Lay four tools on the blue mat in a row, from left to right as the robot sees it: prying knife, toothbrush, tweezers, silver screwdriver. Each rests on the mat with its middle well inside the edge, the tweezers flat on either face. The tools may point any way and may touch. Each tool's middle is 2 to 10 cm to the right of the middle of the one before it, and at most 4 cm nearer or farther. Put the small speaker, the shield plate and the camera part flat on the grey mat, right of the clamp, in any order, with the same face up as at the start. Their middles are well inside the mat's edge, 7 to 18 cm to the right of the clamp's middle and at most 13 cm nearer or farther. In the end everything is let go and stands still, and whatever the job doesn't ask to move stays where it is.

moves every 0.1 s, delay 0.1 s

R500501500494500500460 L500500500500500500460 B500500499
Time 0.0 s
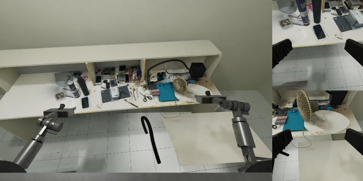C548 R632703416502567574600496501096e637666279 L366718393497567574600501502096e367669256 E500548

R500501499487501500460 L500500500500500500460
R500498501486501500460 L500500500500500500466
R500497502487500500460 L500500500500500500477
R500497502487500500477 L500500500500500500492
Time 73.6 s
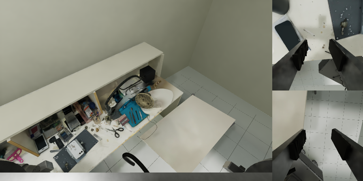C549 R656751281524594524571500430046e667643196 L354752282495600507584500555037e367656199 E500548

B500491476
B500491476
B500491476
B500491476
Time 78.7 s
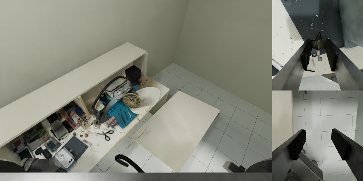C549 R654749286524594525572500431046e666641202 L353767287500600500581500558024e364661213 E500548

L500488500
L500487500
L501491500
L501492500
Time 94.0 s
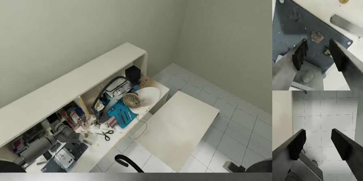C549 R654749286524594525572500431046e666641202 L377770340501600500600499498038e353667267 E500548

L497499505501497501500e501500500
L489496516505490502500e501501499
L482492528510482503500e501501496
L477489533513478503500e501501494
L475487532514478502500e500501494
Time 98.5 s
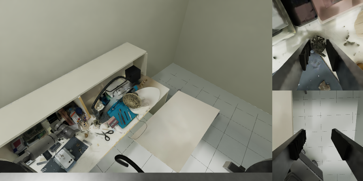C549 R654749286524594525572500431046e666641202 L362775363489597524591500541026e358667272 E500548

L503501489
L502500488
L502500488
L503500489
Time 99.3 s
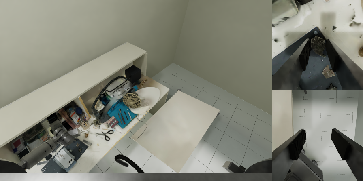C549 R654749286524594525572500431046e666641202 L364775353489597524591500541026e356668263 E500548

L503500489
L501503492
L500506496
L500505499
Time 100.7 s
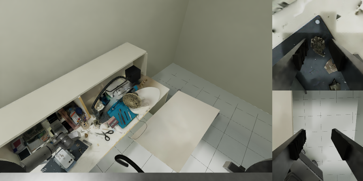C549 R654749286524594525572500431046e666641202 L365776349489597524591500541037e356668259 E500548

L500488500
L500486500
L500487500
L500493500
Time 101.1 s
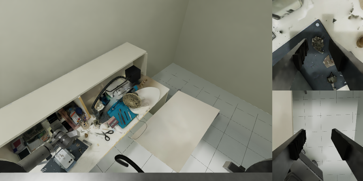C549 R654749286524594525572500431046e666641202 L365771349489597524591500541037e355668258 E500548

L500493500
L500488500
L500487500
L500487500
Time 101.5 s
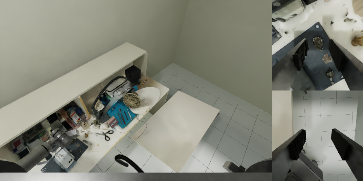C549 R654749286524594525572500431046e666641202 L365766349489597524591500541037e354668257 E500548

L500493500
hold
hold
hold
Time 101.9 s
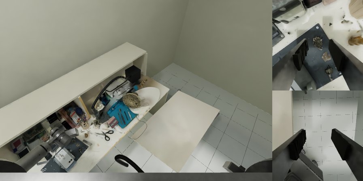C549 R654749286524594525572500431046e666641202 L365764349489597524591500541037e354668255 E500548

hold
L509497493e503501493
L532488475501503502500e511501474
L555476456503505503500e519500455
L564466446505504501500e523497445
L555462451505501500500e521494448
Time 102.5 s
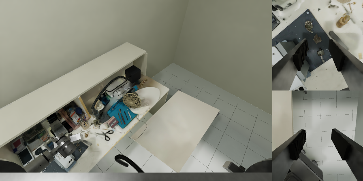C549 R654749286524594525572500431046e666641202 L381755336487595528593502536037e359668244 E500548

L535472467503499499500e515494466
L514489486e505497486
L502499497
hold
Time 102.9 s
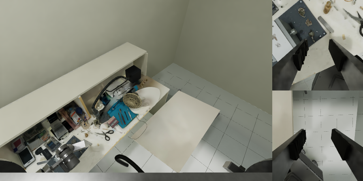C549 R654749286524594525572500431046e666641202 L393746325488594532593500537037e364666231 E500548

hold
hold
hold
hold
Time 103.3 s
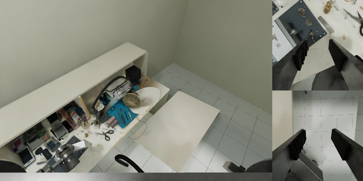C549 R654749286524594525572500431046e666641202 L393746325488594532593500537037e364666231 E500548

hold
hold
hold
hold
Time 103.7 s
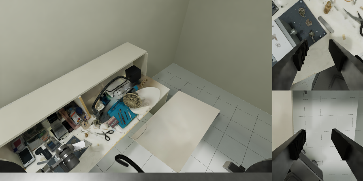C549 R654749286524594525572500431046e666641202 L393746325488594532593500537037e364666231 E500548

hold
hold
hold
hold
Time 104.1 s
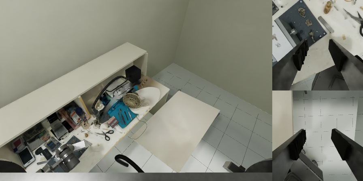C549 R654749286524594525572500431046e666641202 L393746325488594532593500537037e364666231 E500548

done
